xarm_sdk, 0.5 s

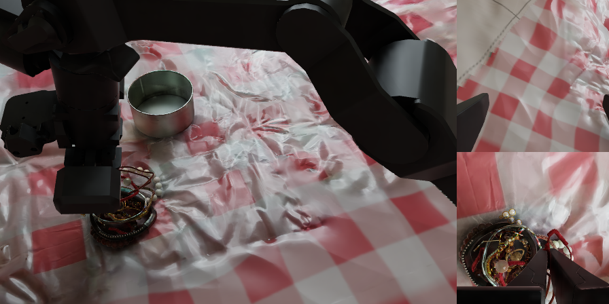R 461 -55 61, 17 10 -98, 83 -55 9, 1. L 353 309 293, 78 1 -63, 1 -100 0, 86. Camera 125 16 465, 48 -41 -78, -64 -76 0
right.set_servo_cartesian([460.8, -54.7, 61.3, 175.0, -10.3, 57.6])
right.set_gripper_position(13)
left.set_servo_cartesian([352.8, 309.3, 293.4, -179.6, -51.1, 0.2])
left.set_gripper_position(850)

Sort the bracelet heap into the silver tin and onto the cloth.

right.set_servo_cartesian([451.0, -108.5, 60.2, 175.1, -10.0, 52.7])
right.set_gripper_position(0)
